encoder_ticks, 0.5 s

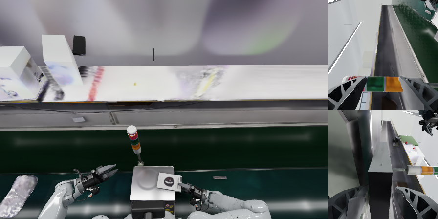R joints -12 -8 -53 -105 -53 -10 -64, 273 -169 115, 40 92 0, -2 1 100, 42. L joints -1 35 7 -131 12 -55 9, 284 207 388, 48 -88 0, 0 0 -100, 48. Camera -56 -52 1235, 67 -2 -74, -2 -100 1
1912,1953,1447,851,1448,1939,1321,42,2040,2444,2125,556,2187,1419,2154,48

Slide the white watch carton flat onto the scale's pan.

1920,1989,1446,890,1413,1897,1279,43,2040,2444,2125,556,2187,1419,2154,49
